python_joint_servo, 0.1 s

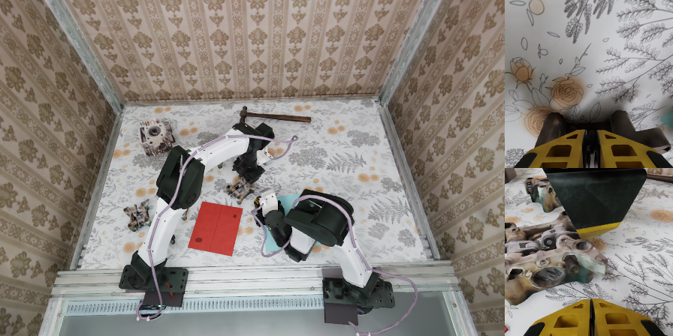R joints 59 122 27 76 28 10, 280 -2 28, 84 46 -30, 48 -88 0, 0. L joints -36 132 109 -69 1 6, 350 40 43, -3 1 -100, -68 -73 2, 6. Camera -152 -30 946, 52 6 -85, 7 -100 -3
right.servo_j([1.023, 2.135, 0.464, 1.330, 0.495, 0.166])
right.gripper.move(0.000)
left.servo_j([-0.636, 2.309, 1.909, -1.198, 0.011, 0.112])
left.gripper.move(0.006)

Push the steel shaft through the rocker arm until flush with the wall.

right.servo_j([1.022, 2.131, 0.513, 1.273, 0.494, 0.173])
left.gripper.move(0.000)
